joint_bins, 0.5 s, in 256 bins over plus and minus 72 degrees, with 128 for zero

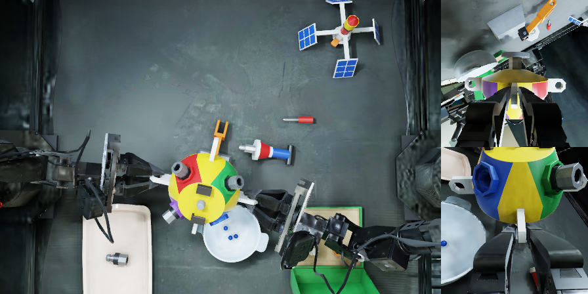R joints 27 9 50 60 -60 -56, -40 -43 119, 36 90 -22, 85 -22 48, 8. L joints 7 -17 73 19 -39 19, 0 132 129, -10 -95 -30, 85 -24 46, 8. Camera -2 2 907, 8 1 -100, 0 -100 -1

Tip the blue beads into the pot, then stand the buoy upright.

80 105 145 70 156 172 0 183 149 101 210 105 60 0
